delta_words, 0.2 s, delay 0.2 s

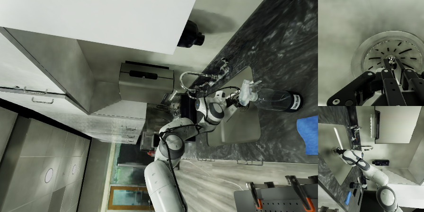R -682 705 642, -2 99 15, -100 -1 -8, 15. Camera 555, -77 14 62, 18 98 0

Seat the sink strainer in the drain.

R right 2 down 8 away 7 tipaway 0 close 15
